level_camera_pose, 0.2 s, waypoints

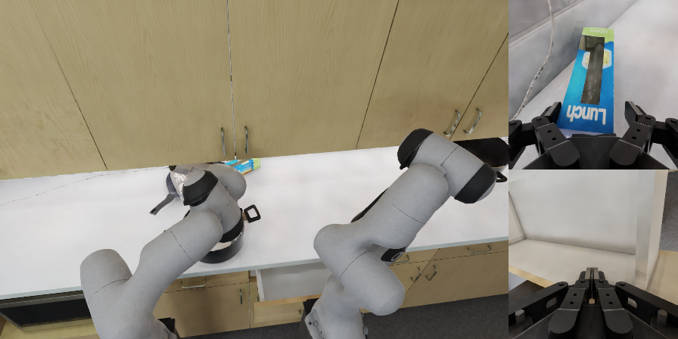R 359 1197 560, -51 81 -27, 85 53 -1, 1. L -122 1088 1085, 60 62 50, 64 0 -77, 75. Camera 1149, 0 71 71, 100 0 0
R590799390449581473585553499001 L469772521560562550564500423075

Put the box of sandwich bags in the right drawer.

R590799390450582472585552499000 L471773520560562551564500423070
